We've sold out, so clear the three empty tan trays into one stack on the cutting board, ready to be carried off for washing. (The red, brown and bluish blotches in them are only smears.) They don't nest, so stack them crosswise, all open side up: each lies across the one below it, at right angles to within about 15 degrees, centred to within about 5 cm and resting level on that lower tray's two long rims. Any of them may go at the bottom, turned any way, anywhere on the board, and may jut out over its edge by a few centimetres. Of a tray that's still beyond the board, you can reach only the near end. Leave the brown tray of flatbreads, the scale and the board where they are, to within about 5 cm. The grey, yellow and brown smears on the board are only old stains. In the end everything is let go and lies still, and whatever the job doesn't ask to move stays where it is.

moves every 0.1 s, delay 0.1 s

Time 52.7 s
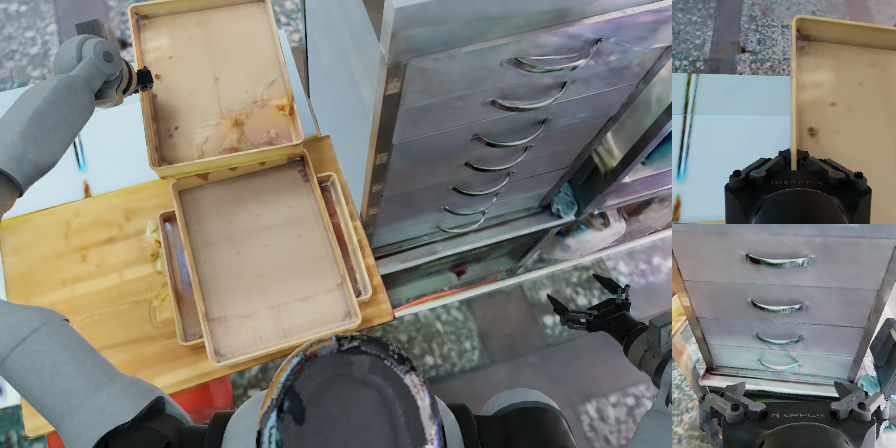C568 R614772330467559573591502540102e594739200 L402753427500587550597489519007e383660305

L497503480499519500494e499476489
L498502480499519500494
L501502481499519500494
L504503481499519500494
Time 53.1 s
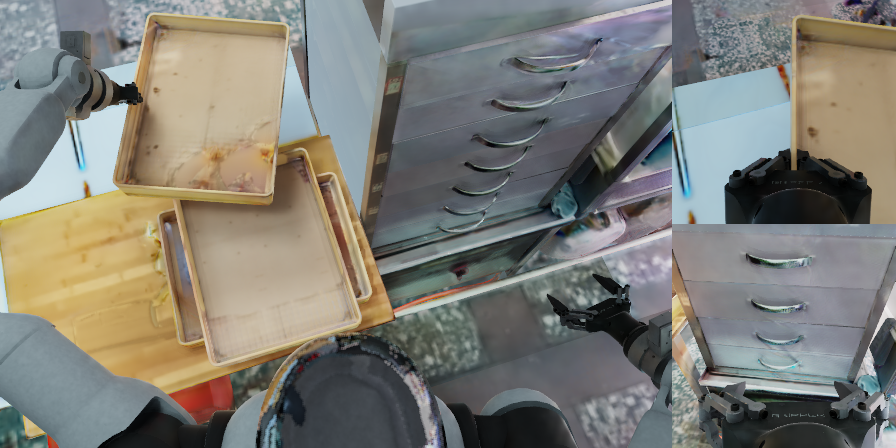C568 R614772330467559573591502540102e594739200 L402753420514587548599489491007e381654300

L507502481500519501494
L512502482500519500494e507484501
L519502482499519499494e512480505
L521502481499519501494
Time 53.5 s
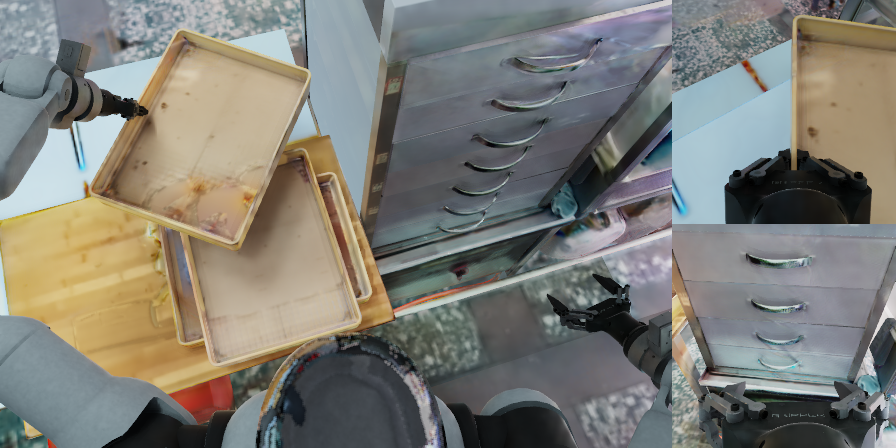C568 R614772330467559573591502540102e594739200 L407753413528586542592489463007e381650299

L520503482499517501494
L524504482498516500494
L527503483499515500494e513488508
L526503484499515500494e513487508
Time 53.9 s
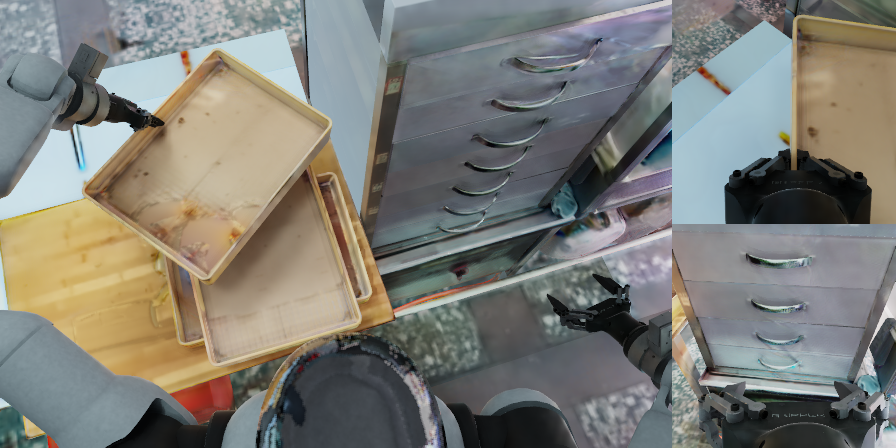C568 R614772330467559573591502540102e594739200 L416753407537587534580489441007e384646300

L526504483498514500494
L525505483499512500494
L525506483499512501494
L528504483498512500494
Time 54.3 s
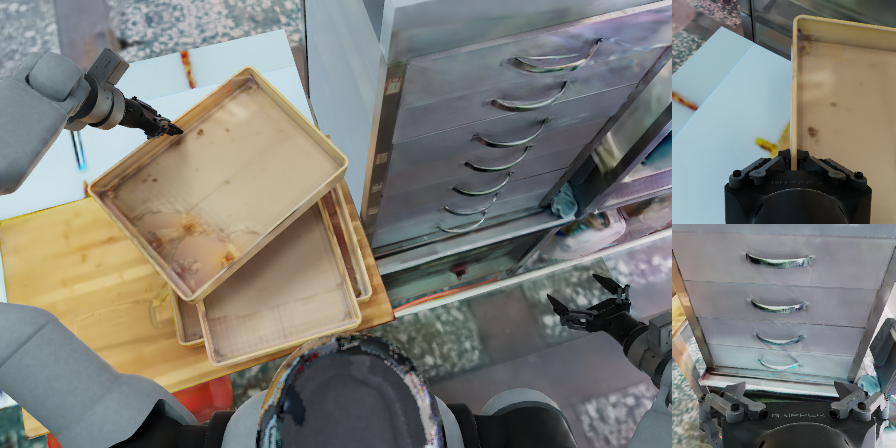C568 R614772330467559573591502540102e594739200 L426753401542587527567490427007e388643303

L528503484499512500494
L527503484499511500494
L527504483498511500494
L528503484499511500494
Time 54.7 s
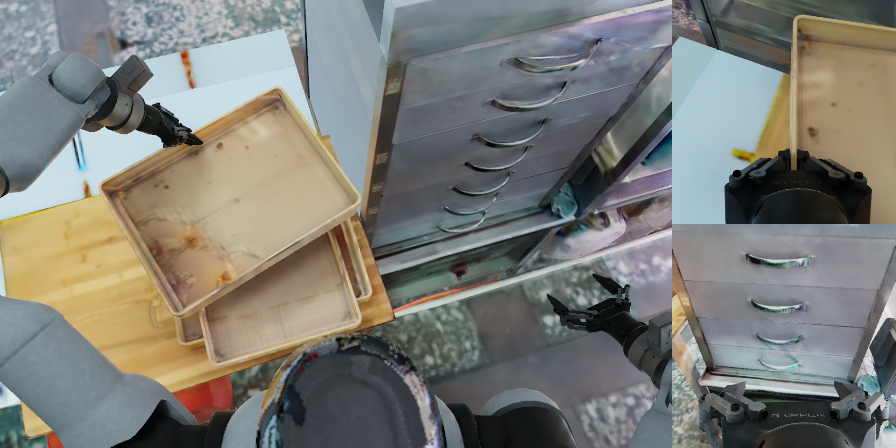C568 R614772330467559573591502540102e594739200 L437753395546587519554489417007e391641304

L527504484499510500494
L527506482499510500494
L528507483499510500494
L527510483498510500494
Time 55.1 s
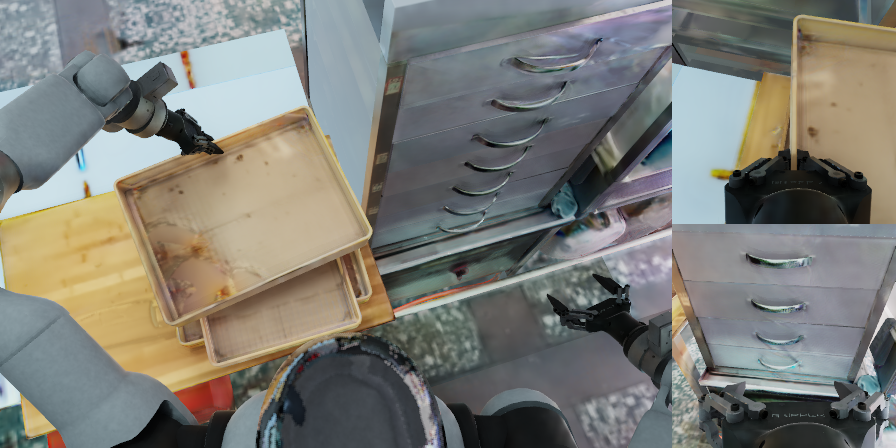C568 R614772330467559573591502540102e594739200 L447753390548587512541490409007e394640306

L524516483498509500494
L521522483498508500494
L513526487498505501494
L508525491499503501494
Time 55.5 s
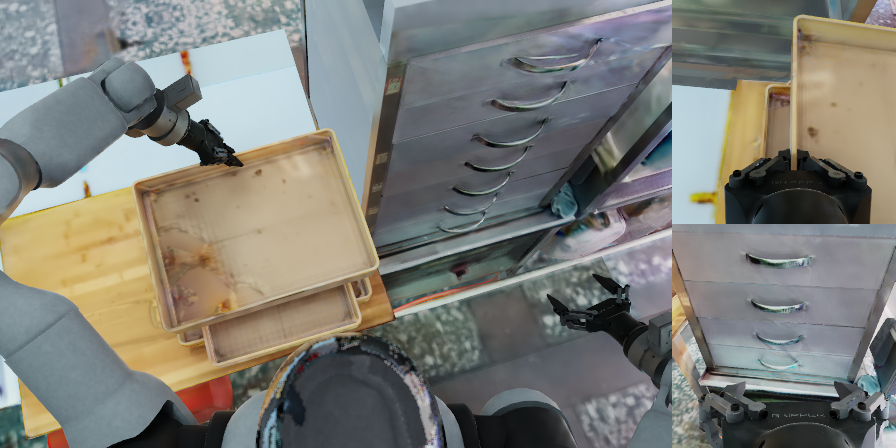C568 R614772330467559573591502540102e594739200 L456758385549587506530489405007e397641309

L504522494e498513506
L502515494e497510503
L501513495
L499514496
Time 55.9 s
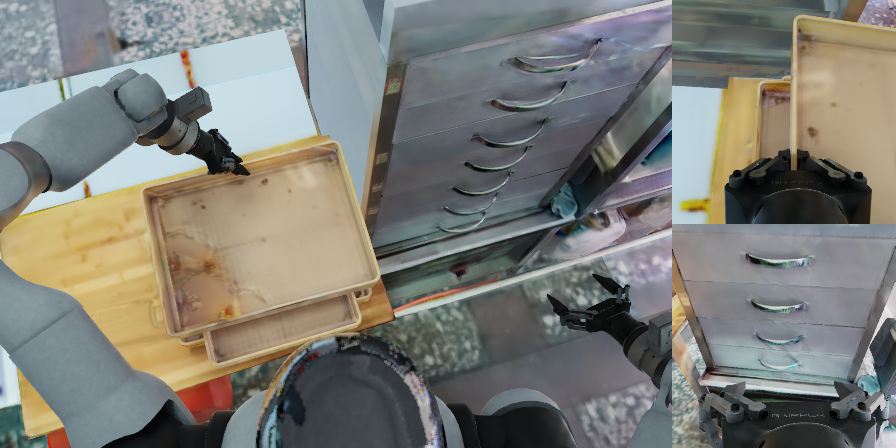C568 R614772330467559573591502540102e594739200 L458763384549587505528490404007e397644312

L499515496
L498513497
L498511498
L499511498
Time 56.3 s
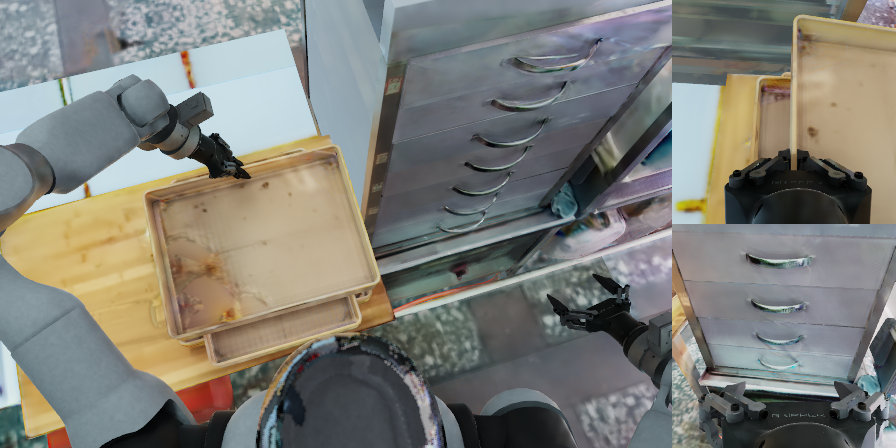C568 R614772330467559573591502540102e594739200 L458767384549587505528490404007e397646312

L499512497
L499512497
L498509497
L498507498
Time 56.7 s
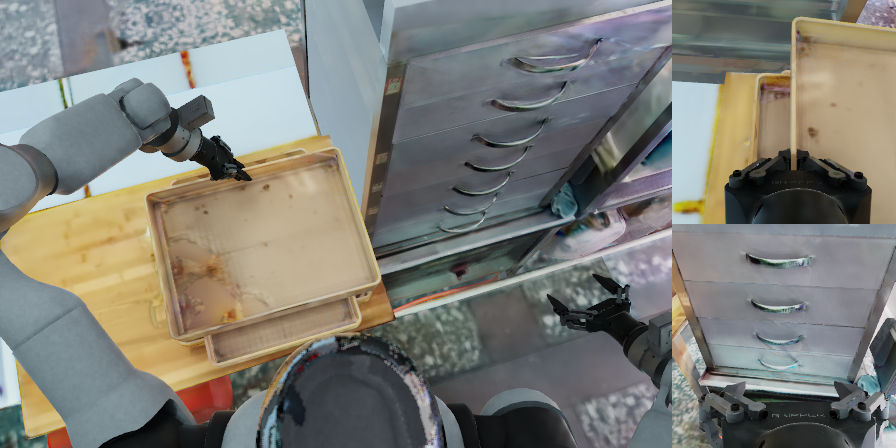C568 R614772330467559573591502540102e594739200 L459769383550587505527489404006e397647313

L498506498
L498506498
L498506498
L498506498
L498505498
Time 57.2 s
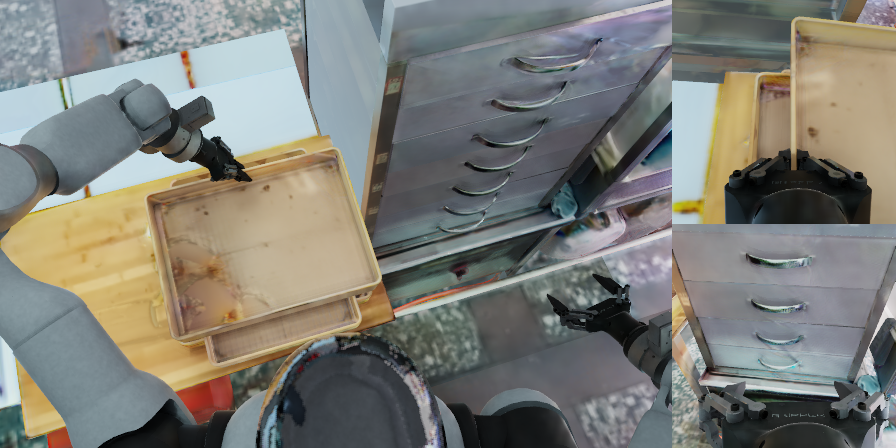C568 R614772330467559573591502540102e594739200 L459769383550587505528489404006e397647313

L498503499
L498502499
L499502499
L499502499
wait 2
L499500500500500500535
L499500500500500500535
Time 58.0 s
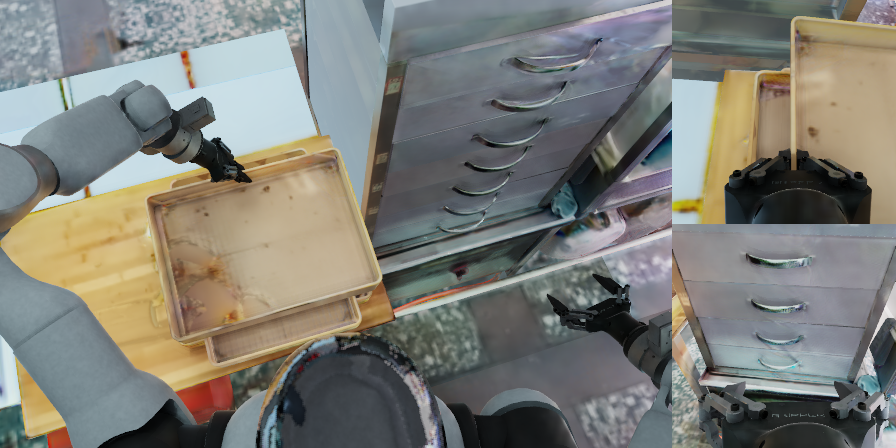C568 R614772330467559573591502540102e594739200 L458770383549587504528489405009e397647313

L499490501499500500528
L499481502499500500510
L499463506
L499452506
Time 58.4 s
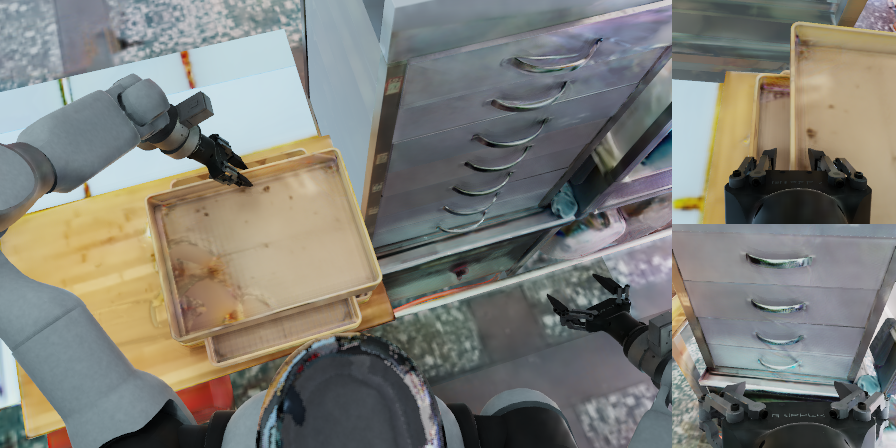C568 R614772330467559573591502540102e594739200 L458765383549587503528488405039e397645312

L496449516
L493454524e503492498
L493464524e503497501
L495472520
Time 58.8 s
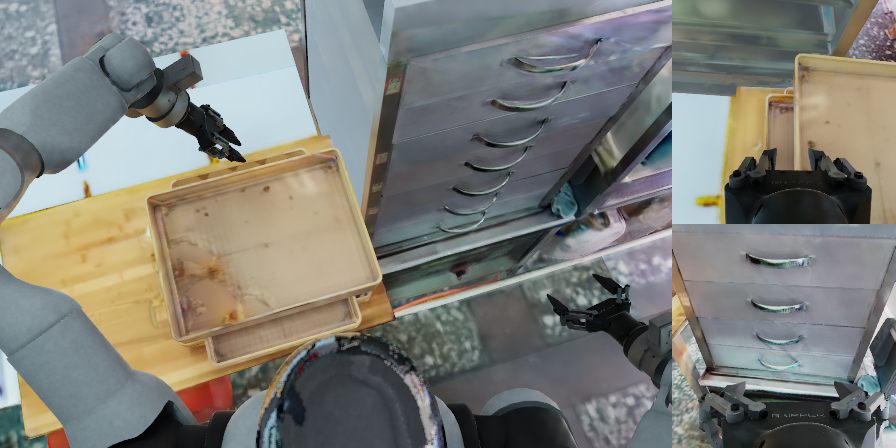C568 R614772330467559573591502540102e594739200 L456747389549587503528488405039e398639310

L497486510
L499493505
L500498500
hold
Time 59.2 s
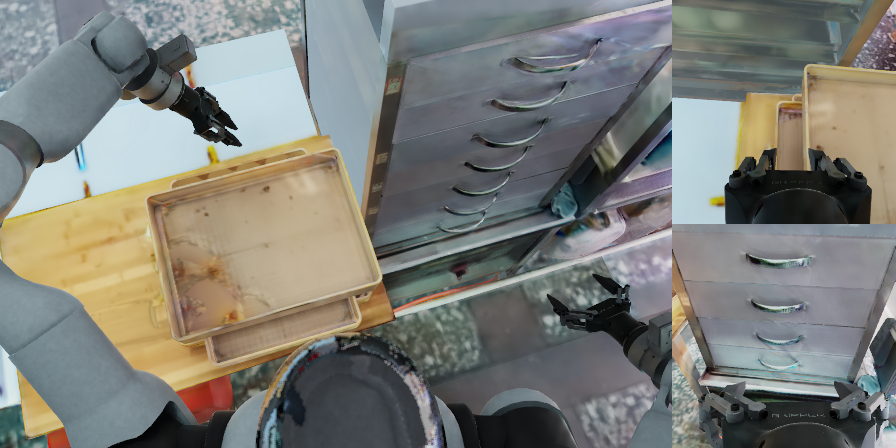C568 R614772330467559573591502540102e594739200 L455743393549587504528488405039e399639310

hold
hold
hold
hold
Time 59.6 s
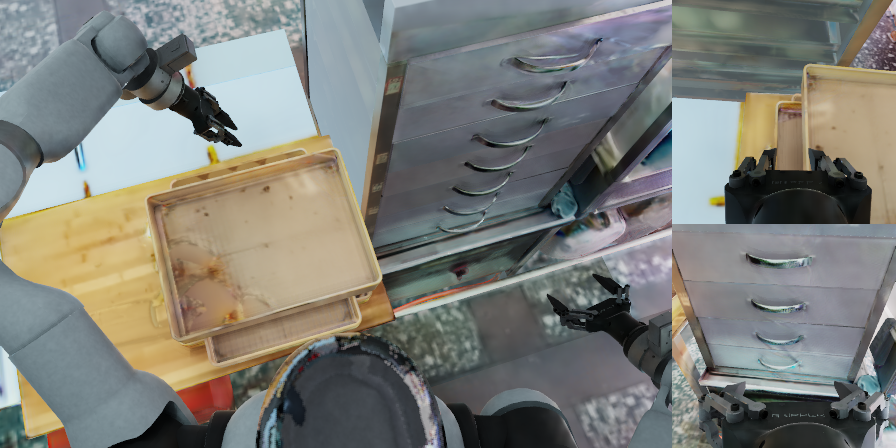C568 R614772330467559573591502540102e594739200 L455742393549587504528488405039e399639310

hold
hold
hold
hold
